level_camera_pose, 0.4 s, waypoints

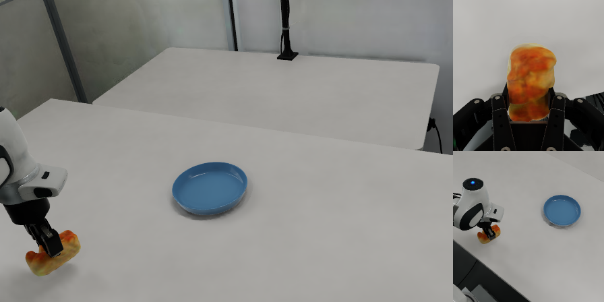R -456 653 658, -1 100 0, 71 1 -70, 51. Camera 731, -7 55 83, 99 12 0
R386663415499600500571501430051

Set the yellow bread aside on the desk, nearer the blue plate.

R391663453500600500589500454050
